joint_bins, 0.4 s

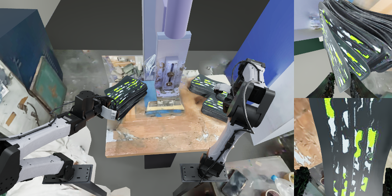R joints -28 112 94 -79 0 -87, 302 -466 97, -12 6 -99, 85 -50 -13, 93. L joints -30 67 30 7 0 90, 310 131 136, 75 -44 -50, -43 26 -87, 21. Camera -176 -43 853, 57 -1 -82, -1 -100 0

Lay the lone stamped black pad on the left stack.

128 128 128 128 128 128 255 129 94 116 106 129 128 69
